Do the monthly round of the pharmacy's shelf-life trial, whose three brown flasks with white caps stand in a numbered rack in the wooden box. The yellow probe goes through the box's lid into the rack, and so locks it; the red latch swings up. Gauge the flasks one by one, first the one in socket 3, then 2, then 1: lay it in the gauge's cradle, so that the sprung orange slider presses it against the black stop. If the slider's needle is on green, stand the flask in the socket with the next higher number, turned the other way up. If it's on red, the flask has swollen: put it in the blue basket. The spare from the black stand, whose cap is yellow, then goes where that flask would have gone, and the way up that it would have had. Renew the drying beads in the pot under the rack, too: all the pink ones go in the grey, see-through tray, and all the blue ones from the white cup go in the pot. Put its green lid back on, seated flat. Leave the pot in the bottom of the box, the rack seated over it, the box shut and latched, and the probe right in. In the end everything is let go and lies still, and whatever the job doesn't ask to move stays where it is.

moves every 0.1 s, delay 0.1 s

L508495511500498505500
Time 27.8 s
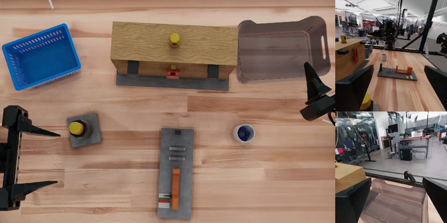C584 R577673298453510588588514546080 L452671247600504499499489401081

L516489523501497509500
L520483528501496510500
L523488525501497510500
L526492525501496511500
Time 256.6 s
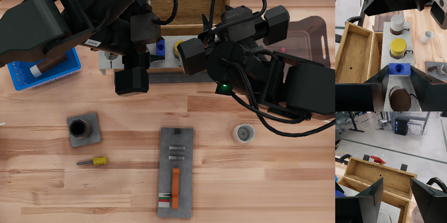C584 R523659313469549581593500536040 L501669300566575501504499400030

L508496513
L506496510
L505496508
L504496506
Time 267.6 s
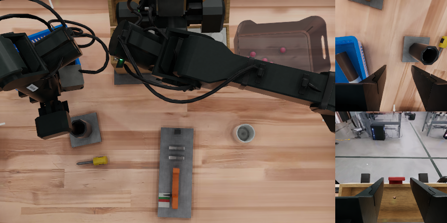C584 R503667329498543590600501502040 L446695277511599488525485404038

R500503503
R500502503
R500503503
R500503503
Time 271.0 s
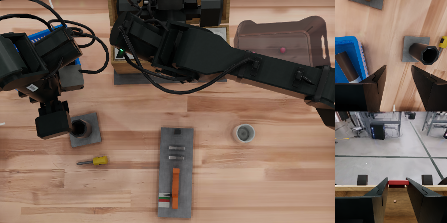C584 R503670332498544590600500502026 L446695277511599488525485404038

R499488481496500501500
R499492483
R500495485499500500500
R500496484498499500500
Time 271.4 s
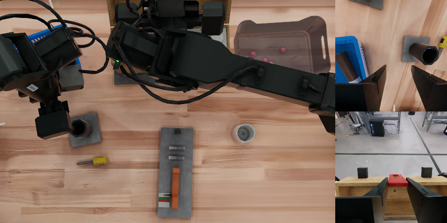C584 R503666325499548588600500501026 L446695277511599488525485404038

R500496487
R500498487
R500499486499500500500
R500500484498500499500
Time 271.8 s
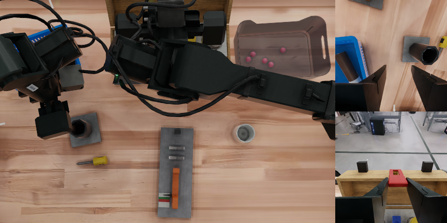C584 R503665320498549587600500502026 L446695277511599488525485404038

R500500484
R500500486498500500500
R500502487
R499503486
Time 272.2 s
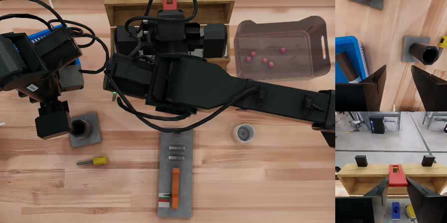C584 R503664314499551586600500502026 L446695277511599488525485404038

R500504485498500500500
R500505485
R500505486
R499506487499499499500
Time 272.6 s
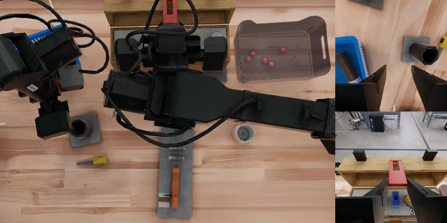C584 R503665309499552586600500501026 L446695277511599488525485404038

R499507486
R500508486498500500500
R500509486
R499508488
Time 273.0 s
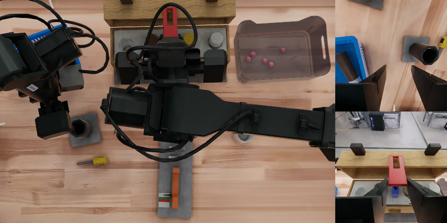C584 R504668303499553585600500502026 L446695277511599488525485404038

R499509488
R500510488499500500500
R500512488
R499512488498499499500
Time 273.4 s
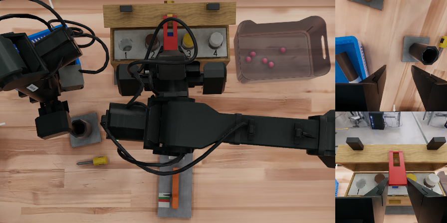C584 R504671299498553585600500502026 L446695277511599488525485404038

R500510490
R500511491
R500513491
R500513491
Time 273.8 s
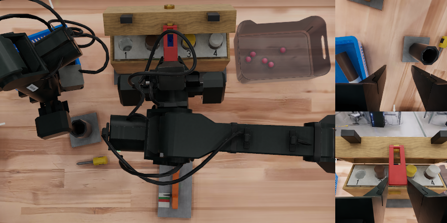C584 R504675295498555584600499502026 L446695277511599488525485404038

R500514491
R500512493499500500500
R500513494
R499514494
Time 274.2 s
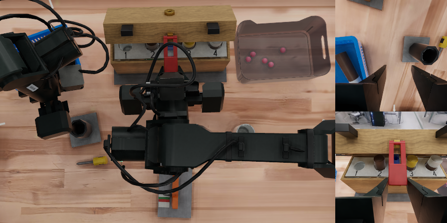C584 R504680292498555584600500503026 L446695277511599488525485404038

R500516495
R500516496
R500514496499501500500
R500514497
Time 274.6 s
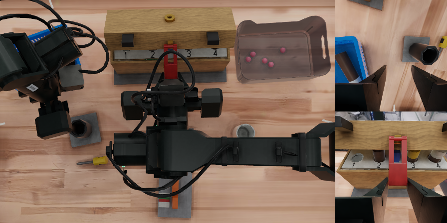C584 R504686290498555583600499502026 L446695277511599488525485404038

R499515498
R500515500
R500516500
R500510500
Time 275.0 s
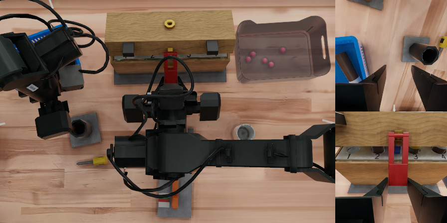C584 R504691289499556583600500502026 L446695277511599488525485404038

R500510500
R500513501
R500516502
R500511501
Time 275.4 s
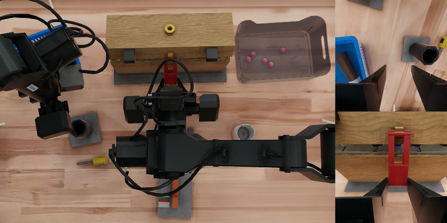C584 R504696289499556583600500502026 L446695277511599488525485404038

R500510503
R500512503
R500511503
R500505502499500500515
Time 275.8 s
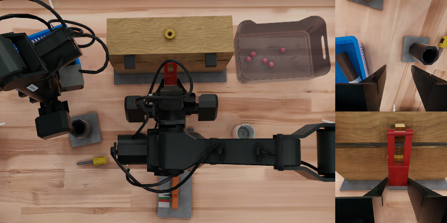C584 R504700290499556583600500502026 L446695277511599488525485404038

R501501501499500500515
R501500500500500500510
hold
hold
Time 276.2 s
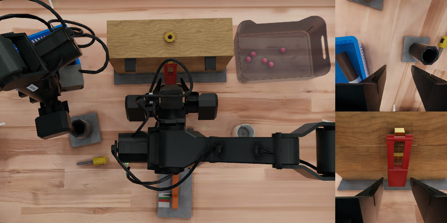C584 R504701290499556583600500502040 L446695277511599488525485404038

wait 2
R500495494
R500490487
R500488483
R501489483
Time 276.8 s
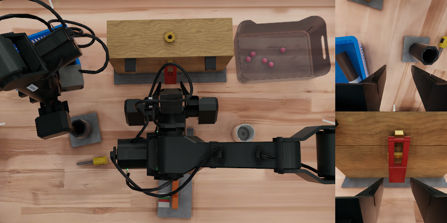C584 R504698286499556583600499502040 L446695277511599488525485404038

R500494491500500500495
R500498497500500500495
R500499500500500500494
R500500500500500500494
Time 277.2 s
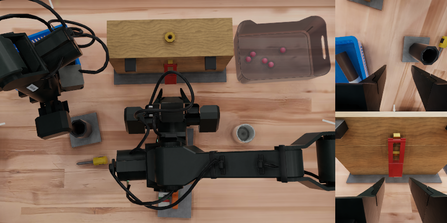C584 R504696284499556583600500502035 L446695277511599488525485404038

R500500500500500500494
R500500500500500500494
R500500500500500500494
R500500500500500500494
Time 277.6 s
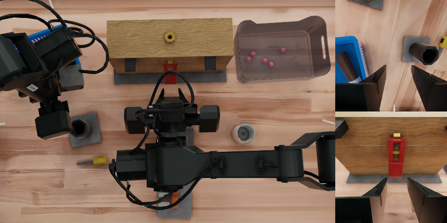C584 R504696284499556583600500502026 L446695277511599488525485404038

R500500500500500500494
R500500500500500500494
R500500500500500500494
R500500500500500500494
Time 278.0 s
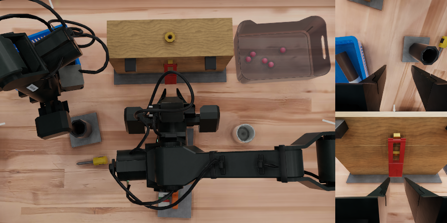C584 R504696284499556583600500502018 L446695277511599488525485404038

R500500500500500500494
R500500500500500500494
R500500500
hold
